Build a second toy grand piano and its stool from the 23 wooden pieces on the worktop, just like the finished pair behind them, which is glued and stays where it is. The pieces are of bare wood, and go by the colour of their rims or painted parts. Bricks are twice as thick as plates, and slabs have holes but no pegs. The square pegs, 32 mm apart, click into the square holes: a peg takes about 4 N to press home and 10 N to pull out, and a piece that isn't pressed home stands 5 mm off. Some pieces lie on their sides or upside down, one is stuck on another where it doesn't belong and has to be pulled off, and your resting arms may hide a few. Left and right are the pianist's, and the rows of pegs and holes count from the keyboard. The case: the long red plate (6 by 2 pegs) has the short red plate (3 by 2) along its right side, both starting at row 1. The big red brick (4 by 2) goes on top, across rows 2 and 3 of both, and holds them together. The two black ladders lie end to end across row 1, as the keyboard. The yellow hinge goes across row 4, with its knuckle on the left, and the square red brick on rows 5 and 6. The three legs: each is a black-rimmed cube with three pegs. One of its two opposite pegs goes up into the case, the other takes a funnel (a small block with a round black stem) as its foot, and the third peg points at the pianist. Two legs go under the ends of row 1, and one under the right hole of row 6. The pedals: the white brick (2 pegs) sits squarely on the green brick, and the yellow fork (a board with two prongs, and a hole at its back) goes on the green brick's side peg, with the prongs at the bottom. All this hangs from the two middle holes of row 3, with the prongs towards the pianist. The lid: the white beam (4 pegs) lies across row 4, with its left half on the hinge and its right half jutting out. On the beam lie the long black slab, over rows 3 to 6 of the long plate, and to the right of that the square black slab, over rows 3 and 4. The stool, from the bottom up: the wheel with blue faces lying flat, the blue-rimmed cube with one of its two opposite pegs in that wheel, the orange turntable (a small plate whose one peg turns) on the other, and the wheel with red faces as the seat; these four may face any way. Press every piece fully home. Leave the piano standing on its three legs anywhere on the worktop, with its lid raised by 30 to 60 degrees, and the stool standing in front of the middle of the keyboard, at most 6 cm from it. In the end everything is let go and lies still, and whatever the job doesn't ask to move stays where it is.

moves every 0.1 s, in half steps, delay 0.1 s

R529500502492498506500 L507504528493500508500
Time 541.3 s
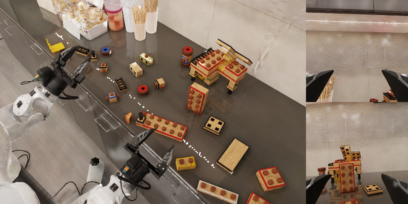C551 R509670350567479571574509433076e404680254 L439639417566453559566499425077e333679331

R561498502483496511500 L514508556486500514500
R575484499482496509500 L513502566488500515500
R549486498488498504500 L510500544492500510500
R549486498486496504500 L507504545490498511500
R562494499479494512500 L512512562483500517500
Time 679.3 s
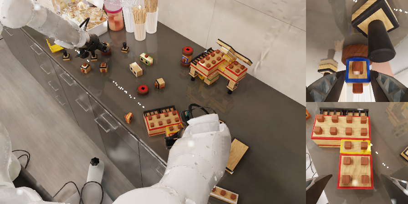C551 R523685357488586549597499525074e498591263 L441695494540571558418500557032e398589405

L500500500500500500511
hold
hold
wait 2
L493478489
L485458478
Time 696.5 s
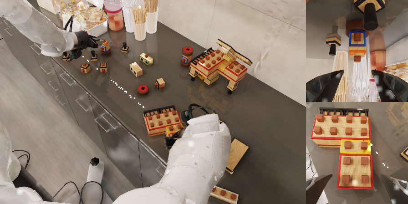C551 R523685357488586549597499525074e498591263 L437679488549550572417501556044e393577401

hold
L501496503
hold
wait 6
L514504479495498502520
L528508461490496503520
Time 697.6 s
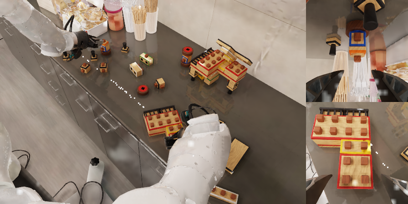C551 R523685357488586549597499525074e498591263 L437679487548551572417500555048e394577400

L546510446488496504510
L546510442487496506500
L544508448490498503500
L539510448490496503500
L541512442487494506500
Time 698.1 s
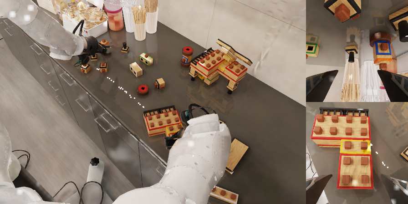C551 R523685357488586549597499525074e498591263 L447681475543559568415502552063e399573394

L549510439487496506500
L532506463493498502500
L532506464493498502500
L536508453490494505500
L551508439488496504500
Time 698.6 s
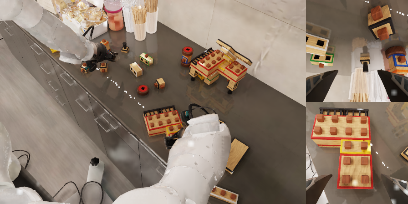C551 R523685357488586549597499525074e498591263 L455683463537567564412503548063e403571389

L532504463493498502500
L532504464493498502500e504500495
L538508452490494505500e509502493
L551510439488494504500
L530508462492498504500
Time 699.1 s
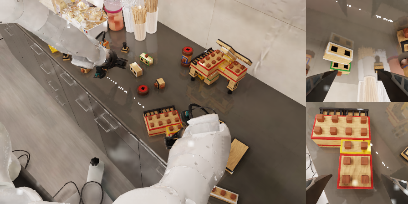C551 R523685357488586549597499525074e498591263 L465685451531574560410503544063e406571385

L530508462492498504500
L536510451492494506500
L551512439490496505500
L530510462492496504500
L530508462492496504500
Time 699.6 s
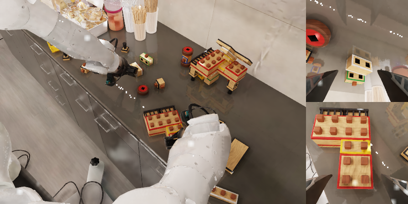C551 R523685357488586549597499525074e498591263 L474687440526579555408502540063e411573381

L534510452490494505500
L541510449490496503500e515518499
L532508463492496504500e511516504
L524508468494498504500
L520506473495498502500
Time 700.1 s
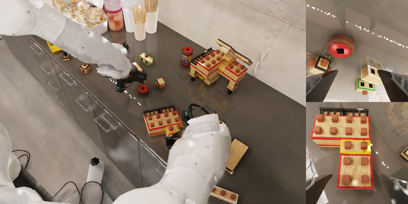C551 R523685357488586549597499525074e498591263 L482688430520584551407501536063e415576380

L518508474
L516506480497498501500
L510506482497498501500
L510504484496498501500e500510511
L507504486e500510513
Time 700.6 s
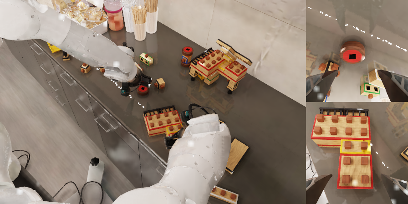C551 R523685357488586549597499525074e498591263 L486689426518585549406500534063e417579379

L509504486497498501500
L509506486
L506506489
L500504494
L499502497
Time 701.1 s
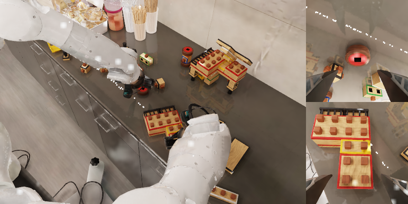C551 R523685357488586549597499525074e498591263 L487689424517586548406500533063e418580380

L499502497
L499504497
L499504497
L499502497
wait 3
L502520505
L504534512
L503534516499500502500
L504522512
L503518510
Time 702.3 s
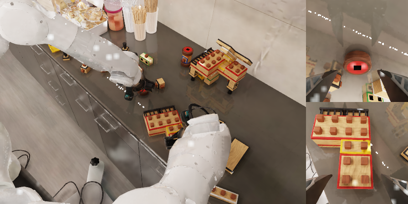C551 R523685357488586549597499525074e498591263 L488696425516587547406500533063e419585381

L503516510e501516515
L503514510e498516516
L504512506
L504512506
L504512508
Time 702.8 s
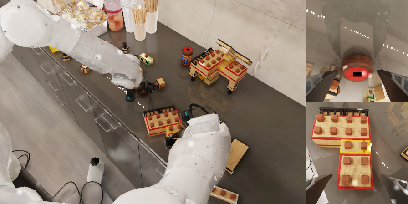C551 R523685357488586549597499525074e498591263 L488700426516587547406500533063e420588384

L502512507
L502506505501500498460
L501500503501500498460
L499498502500500500460
L499498502500500500460
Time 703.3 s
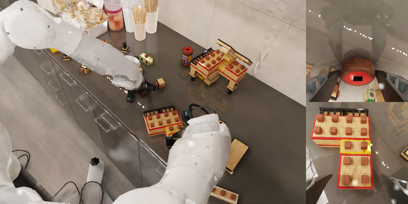C551 R523685357488586549597499525074e498591263 L489702427517587547406500533051e420590384

L501498503500500500460
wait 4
L499478502
L499456504
L482448526500504500490
L463454544500508500490
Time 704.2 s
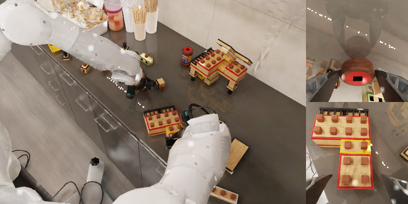C551 R523685357488586549597499525074e498591263 L488696429517587547406500534051e418586385

L453468560500506500490
L455482556499506502490
L455486554499506502490
L474490533e470492525
L473492535500502500490e469494527
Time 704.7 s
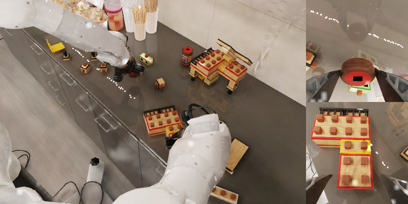C551 R523685357488586549597499525074e498591263 L478688442519587546408499539051e409579390

L468490542498506499490
L457484557500506500490
L473490535
L472492532500502500490
L466488543498506499490
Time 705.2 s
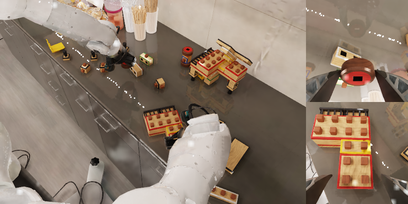C551 R523685357488586549597499525074e498591263 L470686453521587545410500543051e401577395

L455484561500504500490
L474490538
L475488536501502498490e471500517
L467486546501506498490e462500523
L459482558501506498490
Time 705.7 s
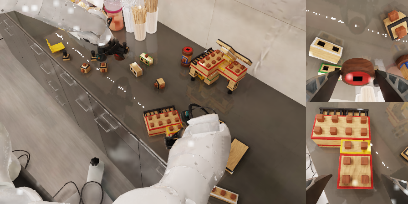C551 R523685357488586549597499525074e498591263 L461683464523587544412500547051e394576400

L475488536
L474488538500502500490
L467486546500506500490
L455482561500504500490
L475490536
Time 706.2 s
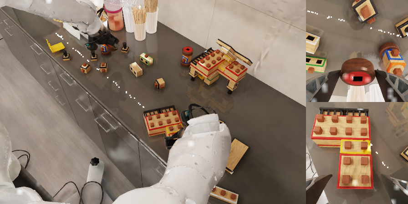C551 R523685357488586549597499525074e498591263 L452679476525587542414500551051e387577403

L476488538503502499490
L471490541501506498490
L465490545e473512518
L475490536500502500490
L486496521
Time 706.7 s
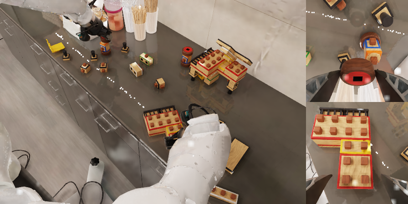C551 R523685357488586549597499525074e498591263 L445676486527587542416500554051e382578407

L490504518
L488512515500502500490
L489514513
L492510512
L492508510500502500490
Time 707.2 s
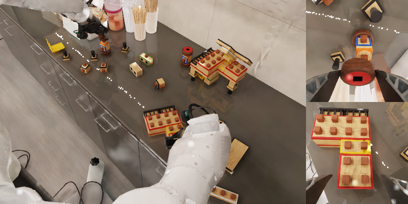C551 R523685357488586549597499525074e498591263 L442678490527587542416500555051e380581408

L490510509
L490512509
L493508508
L496504505
hold
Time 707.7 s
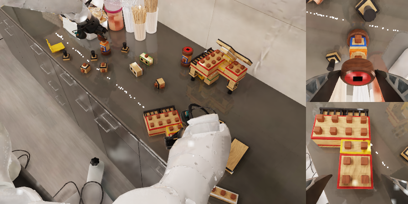C551 R523685357488586549597499525074e498591263 L440679493528587541417500555051e380582409

hold
hold
L498508499
L498514499
L500510500
hold
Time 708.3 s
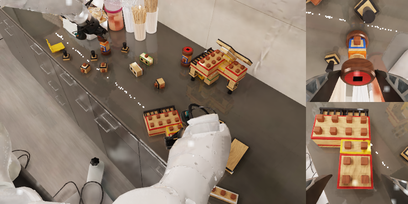C551 R523685357488586549597499525074e498591263 L440681493527587541417500555051e380583410

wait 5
L503502499
L503506499
L501508498
L500508500
L500506500
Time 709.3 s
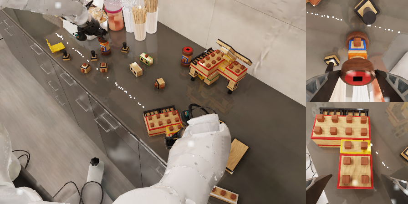C551 R523685357488586549597499525074e498591263 L440682493528587541417500555051e381584410

hold
hold
hold
L499506497
L498512495499502502490
L496516494
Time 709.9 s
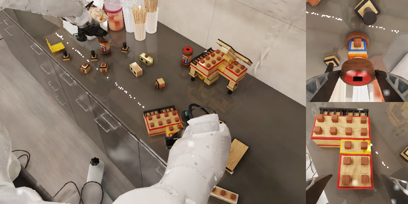C551 R523685357488586549597499525074e498591263 L440683493528587542417500556051e381584410

L495514496
L494516494497500501490
L494518492
L494516494
L494512494
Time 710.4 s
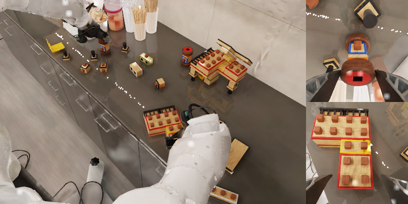C551 R523685357488586549597499525074e498591263 L440685492528587541417500556051e381585411

L497508497
L499504497
L500500500
L500498500500500500490
hold
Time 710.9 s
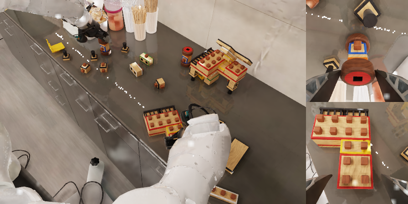C551 R523685357488586549597499525074e498591263 L440685493528587541417500556051e381585411

hold
hold
hold
L500500500500500500514
L499500502500500500514
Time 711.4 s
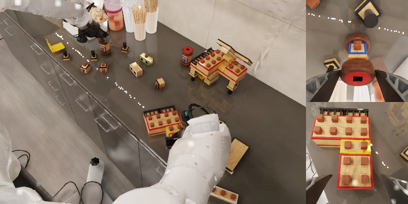C551 R523685357488586549597499525074e498591263 L440685492528587541417500556051e381585411

L499500502500500500511
hold
hold
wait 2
L494478492
L489454483
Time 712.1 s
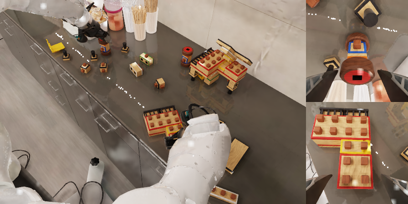C551 R523685357488586549597499525074e498591263 L440684492528587541417500556063e381584410

L491440484
L488446481
L493470489
L499492496
hold
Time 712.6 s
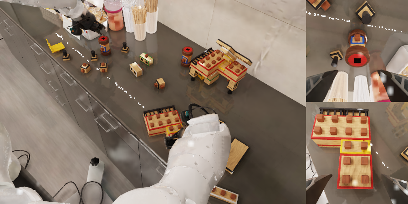C551 R523685357488587549597499525074e498591263 L438673489528587541417500556063e376576407

hold
hold
L500476500
L500452500
L497422503503504497500
L489408502504508495500
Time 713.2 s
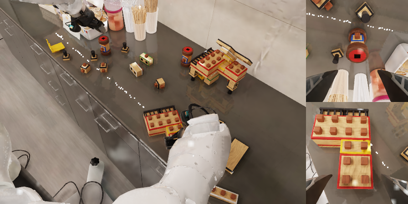C551 R523685357488587549597499525074e498591263 L437666488528587540418500557063e374574405

L464432506504510495500
L443462505504508495500
L433480504501506496500
L437486503502506494500e430500494
L433496504503506497500e427506496
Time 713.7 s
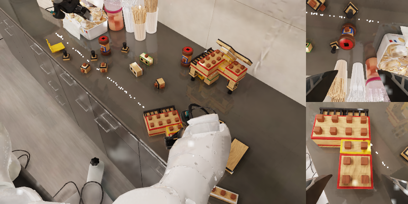C551 R523685357488587549597499525074e498591263 L426653490535584541422501563063e360569401

L431502503501508496500
L460500501501504496500
L456500504501504496500
L444498503504508495500
L427502508503506497500
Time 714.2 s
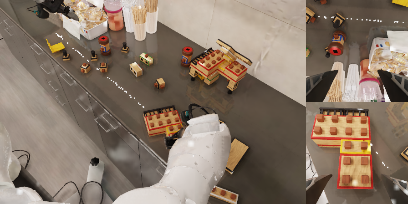C551 R523685357488587549597499525074e498591263 L411652491540582541426502568063e346570400

L460502501
L458498504503502497500
L443496505504506495500
L428502506503506497500
L458500506
